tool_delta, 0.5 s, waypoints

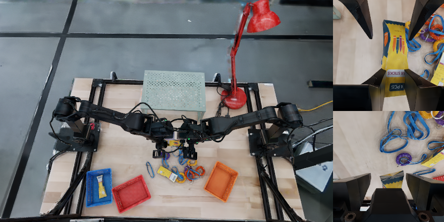R 77 908 270, -49 87 3, -6 0 -100, 57. L 13 899 267, 51 86 -2, -5 0 -100, 19. Camera 1019, 1 90 43, 100 -1 0

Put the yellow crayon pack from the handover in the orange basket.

R500501501499500499443 L500499500500500500481
